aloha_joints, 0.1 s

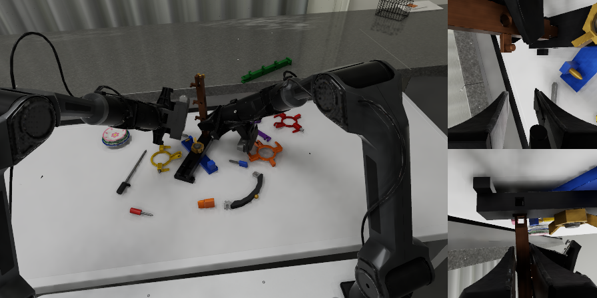R joints 15 122 -75 87 38 65, 454 -20 73, 39 77 -50, -89 45 0, 12. L joints -24 117 -73 90 -16 0, 488 46 73, 59 -51 -62, -57 29 -77, 29. Camera -172 -31 582, 72 -4 -70, -9 -99 -4
[-0.416, 2.042, -1.272, 1.579, -0.283, 0.005, 0.29, 0.268, 2.122, -1.313, 1.521, 0.671, 1.129, 0.12]

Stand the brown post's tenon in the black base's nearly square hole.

[-0.416, 2.042, -1.272, 1.579, -0.283, 0.005, 0.30, 0.267, 2.129, -1.313, 1.525, 0.673, 1.126, 0.00]
